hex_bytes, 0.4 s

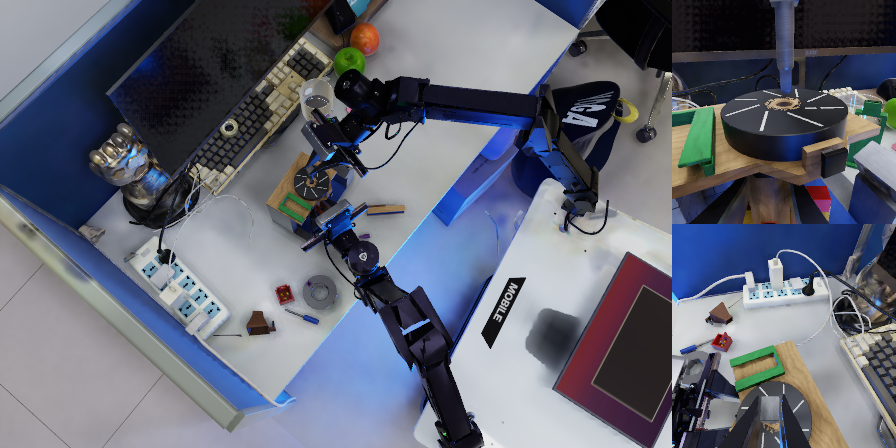R -47 1111 430, -70 50 -51, -58 0 81, 12. L -47 1224 399, -58 -3 81, 81 3 59, 26. Camera 1332, 0 96 27, 100 0 0

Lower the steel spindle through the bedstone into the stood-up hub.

800800800800800800FFF7FE843875800800800DCD
